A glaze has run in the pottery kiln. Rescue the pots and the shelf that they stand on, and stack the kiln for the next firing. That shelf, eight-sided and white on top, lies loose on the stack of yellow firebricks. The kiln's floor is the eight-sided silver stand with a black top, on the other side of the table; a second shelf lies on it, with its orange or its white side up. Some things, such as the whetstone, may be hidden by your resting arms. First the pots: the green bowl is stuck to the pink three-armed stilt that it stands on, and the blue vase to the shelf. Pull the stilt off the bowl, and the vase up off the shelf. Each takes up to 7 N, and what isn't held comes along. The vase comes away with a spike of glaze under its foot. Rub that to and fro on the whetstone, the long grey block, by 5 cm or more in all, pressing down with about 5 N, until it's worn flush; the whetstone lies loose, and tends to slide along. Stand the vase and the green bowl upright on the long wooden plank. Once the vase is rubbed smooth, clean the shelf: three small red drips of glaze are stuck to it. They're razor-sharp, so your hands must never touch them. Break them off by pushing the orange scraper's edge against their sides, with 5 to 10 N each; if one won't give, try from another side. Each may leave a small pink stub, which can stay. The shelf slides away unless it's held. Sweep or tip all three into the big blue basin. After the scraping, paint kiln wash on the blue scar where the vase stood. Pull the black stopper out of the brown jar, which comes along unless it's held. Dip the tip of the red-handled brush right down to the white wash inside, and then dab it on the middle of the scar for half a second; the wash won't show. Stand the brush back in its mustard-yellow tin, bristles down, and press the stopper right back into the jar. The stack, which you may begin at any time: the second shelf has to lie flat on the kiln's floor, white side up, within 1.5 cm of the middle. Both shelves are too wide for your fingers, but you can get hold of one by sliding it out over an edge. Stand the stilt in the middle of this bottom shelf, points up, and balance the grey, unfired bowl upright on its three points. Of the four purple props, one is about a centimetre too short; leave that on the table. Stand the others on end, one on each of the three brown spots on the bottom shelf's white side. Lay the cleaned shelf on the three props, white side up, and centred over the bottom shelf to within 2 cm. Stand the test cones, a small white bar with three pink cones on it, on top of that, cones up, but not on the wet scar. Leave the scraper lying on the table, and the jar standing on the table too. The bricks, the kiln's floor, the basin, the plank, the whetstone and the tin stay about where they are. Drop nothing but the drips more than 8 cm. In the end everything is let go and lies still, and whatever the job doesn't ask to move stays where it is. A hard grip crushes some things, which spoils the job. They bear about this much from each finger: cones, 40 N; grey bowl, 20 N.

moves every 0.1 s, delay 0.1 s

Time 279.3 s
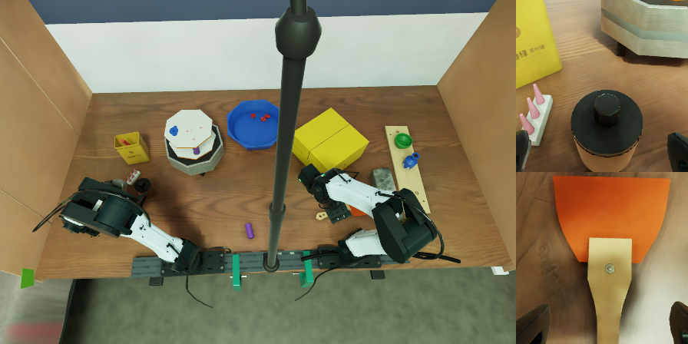C562 R571740342540590515532501405073 L395731357534542584592502462087

L502502501
hold
hold
hold
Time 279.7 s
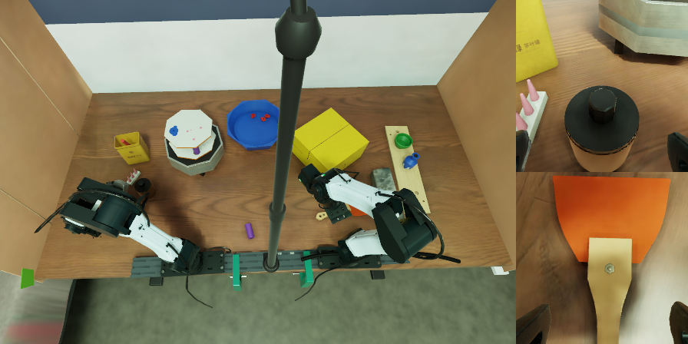C562 R571740342540590515532501405073 L395732357534542584592501462087

hold
L503509505
L505516509500500498500
L507516508499500496500
L507513508499499495500
L504511507500499497500
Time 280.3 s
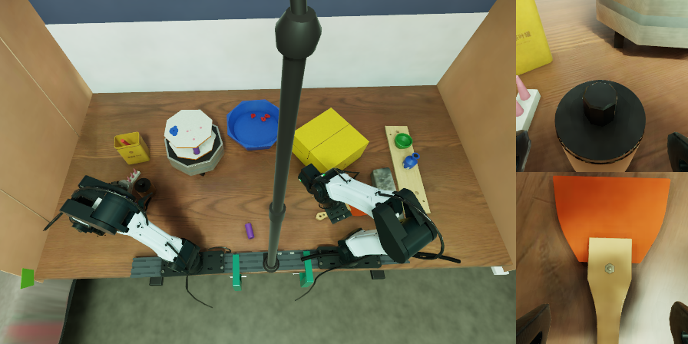C562 R571740342540590515532501405073 L396738360534542584592503461087

L504510507500499496500
L504509505499499496500
L503507505500499497500
L502505505
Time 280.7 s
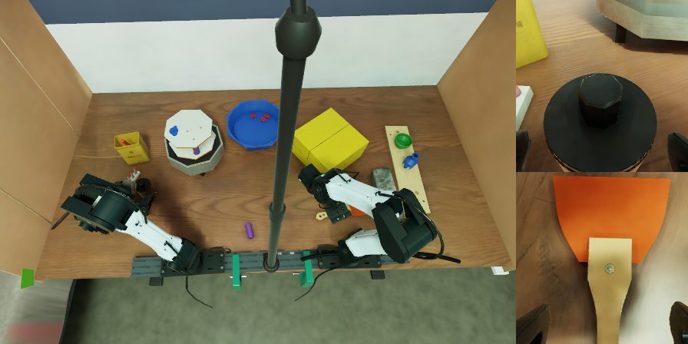C562 R571740342540590515532501405073 L397741362535542584592502461087

L502505504
L502503503
L501502502
L501501502
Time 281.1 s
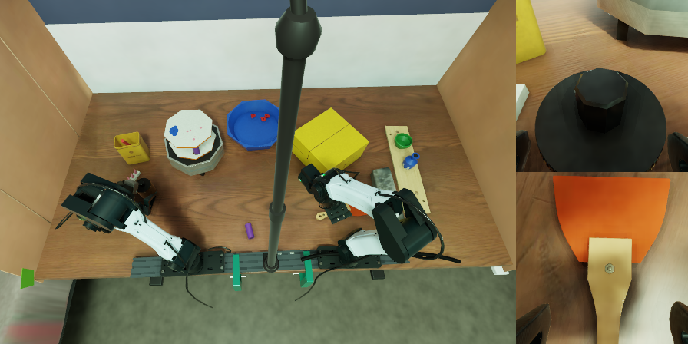C562 R571740342540590515532501405073 L398743363535542584592501461087

L500501503
L500501503
hold
hold
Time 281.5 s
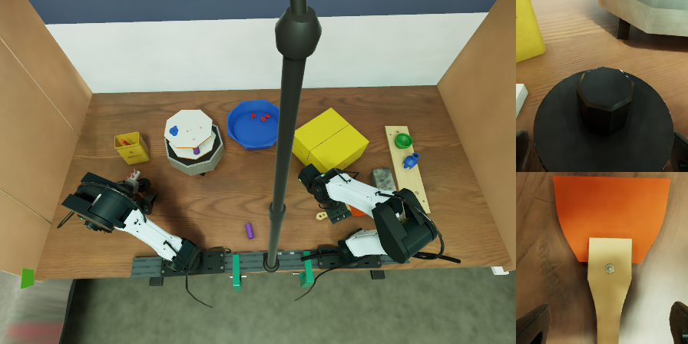C562 R571740342540590515532501405073 L398744364535542584592500462087

hold
hold
L500499500501500500460
L500499500500500501460
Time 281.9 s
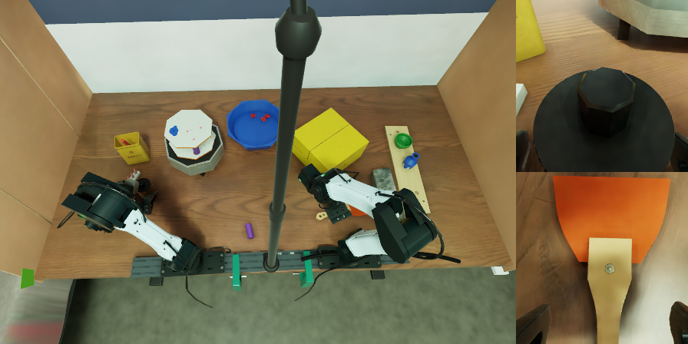C562 R571740342540590515532501405073 L398744364535542584592500462067

L500499500500500501473
L499500500500500501483
L499499500500500501483
L499499500500500501483
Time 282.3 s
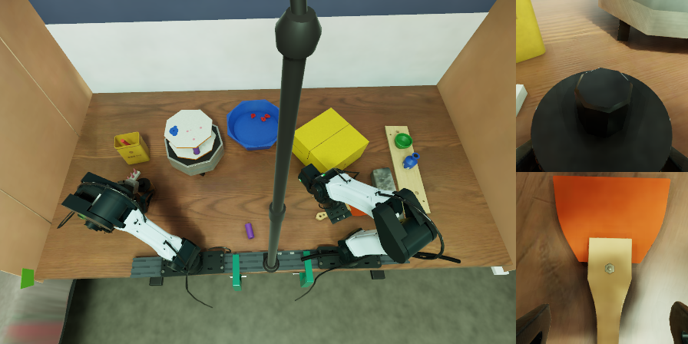C562 R571740342540590515532501405073 L398744364535541584592500462058

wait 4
R494500501502492501500 L497486501501500502490
R489500501504484501500 L494473502501500504490
R484499503506479501500 L506465503502504505490
R486500502506477500500 L516461504503509506490
R494501501504483498500 L513471505504508507490
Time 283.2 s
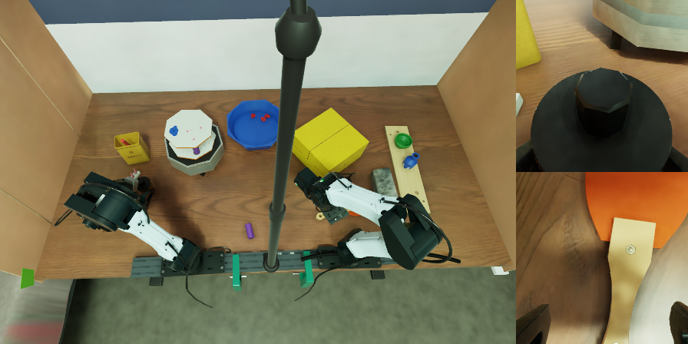C562 R564739344532591527549509413073 L403737363539542582591496459058

R497501501504486497500 L516477504505509508490
R497501502504486497500 L522479501504510506490
R495501502505485498500 L533478499503512504490
R498501502504488498500 L527482499504510505490
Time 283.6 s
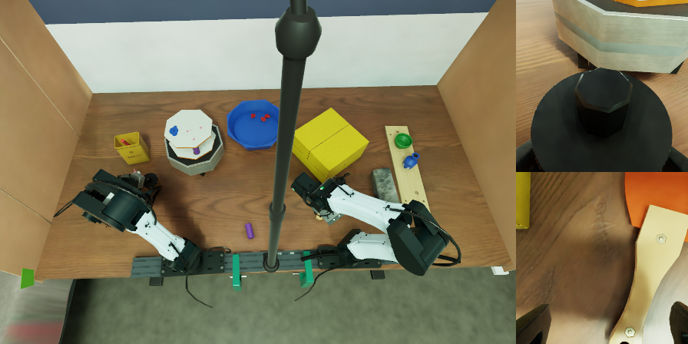C562 R560738345526590536561514422073 L411732363547542578586497450058

R498501502503487497495 L530486498504510505490
R496501502504485497495 L535487498503511504490
R494501503505483497500 L542486498502513503490
R498502501504488497500 L528488499503509503490
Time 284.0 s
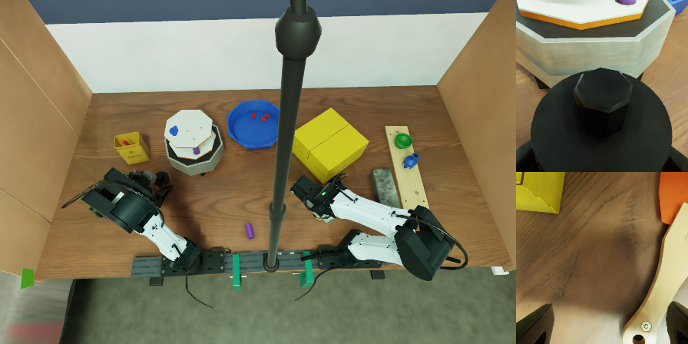C562 R556737346518588544571519432069 L423729363555542572580499439058

R498502501503488496500 L528492498503509502490
R496502502504486497500 L533495498502510501490
R493501503505484498500 L542495497502512501490
R498502501504488497500 L528494498502508501490
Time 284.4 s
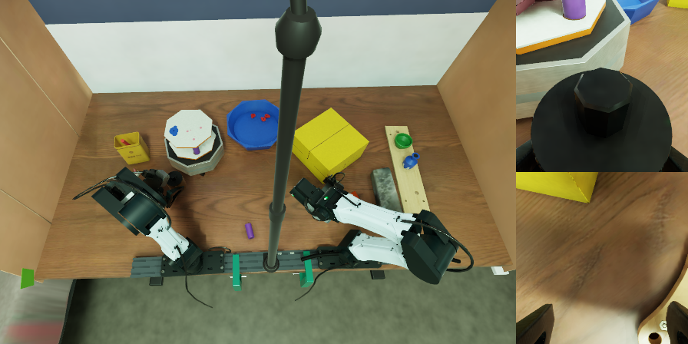C562 R553736348510586550579523443069 L435728362564542565571500430058

R498503501503487496500 L527496499502508501490
R496503501504486497500 L532499500502509500490
R493502502505484497500 L541501498501511499490
R497504500503488497500 L528498498500506498490
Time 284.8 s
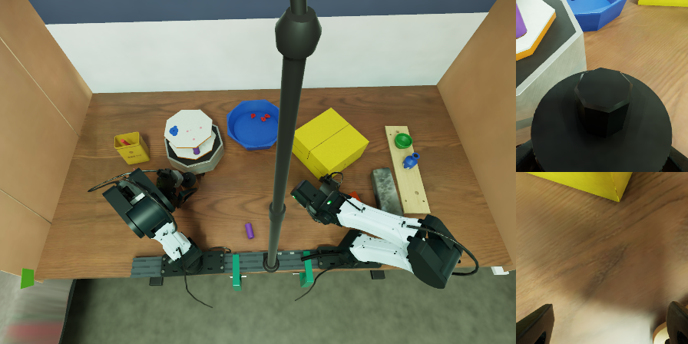C562 R550735349503583555585527455069 L446730361570542557562504422058

R496505500503487497494 L527499499499506498490
R494505500503485497494 L532501500500508498490
R490504500504483498500 L541503498499510497490
R494506498502487497500 L528501498497506496490
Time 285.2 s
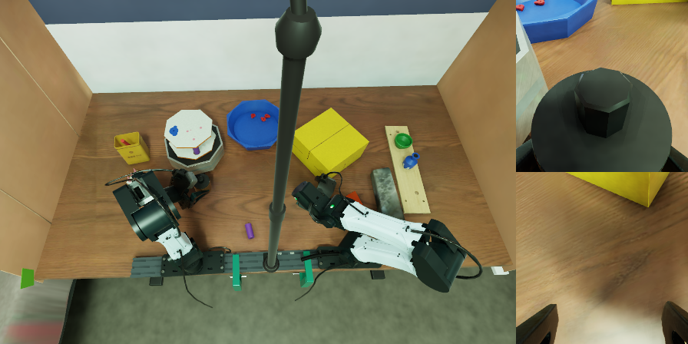C562 R546734351495580560590530468063 L457732361575543550552507415058

R495506498501487497500 L528501497496505496490
R494506500502486498500 L531504499498507497490
R492505502503484499500 L540507496496510496490
R497507499502488498500 L528505496494506496490
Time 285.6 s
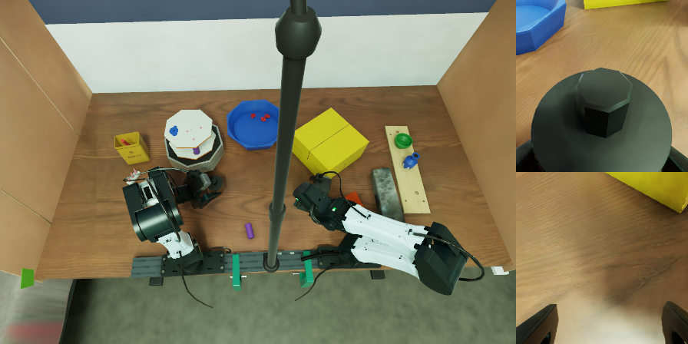C562 R542734352486577562593532482063 L468734361581542542543508410058

R497508499501487497500 L527508496492505496490
R494507500502486498500 L530513496493506497490
R492505501503484499500 L537518493491509497490
R495507498502487498500 L527515492489505497490
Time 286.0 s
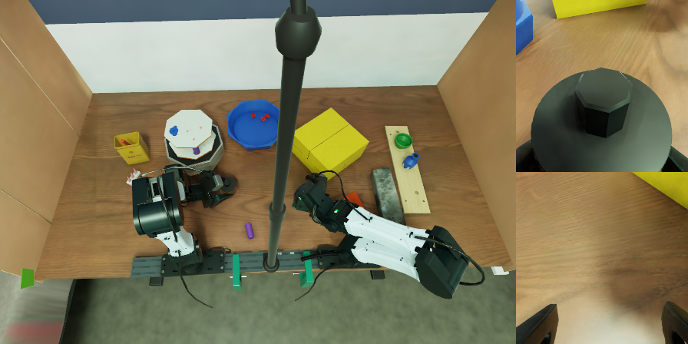C562 R539733353478574563594533495063 L478737360585541533533507406058

R492507499503484498495 L513512495491501498490
R487507500504480499495 L503510499494498499490
R484509500504476498495 L500512500495499499490
R483513497503473497500 L500512499496499499490
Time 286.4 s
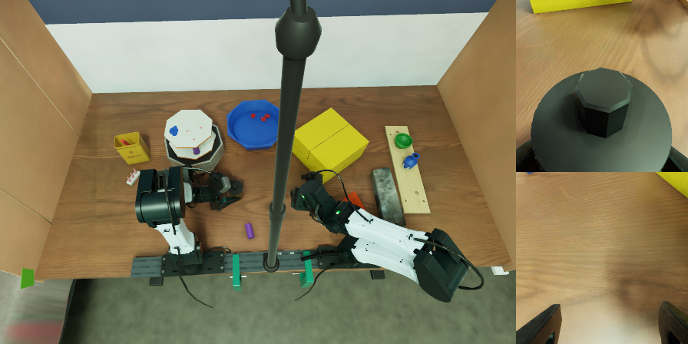C562 R535732355466569564593535512058 L482741359586541529531501405058

R481513496503471497500 L500509501
R480513495503470497500 L500505501
R478509496505469499500 L500503501
R477506496506469500500 L499502502499500500490
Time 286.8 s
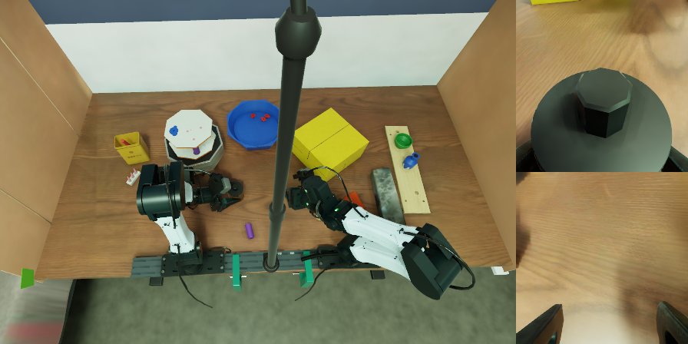C562 R528732357450565557587534537057 L482743359586541529532500405058

R475501497507469501495 L499502503
R473497498508469501495 L499502504501499500490
R472494500509469503500 L499501504
R471490502510469504500 L499501502
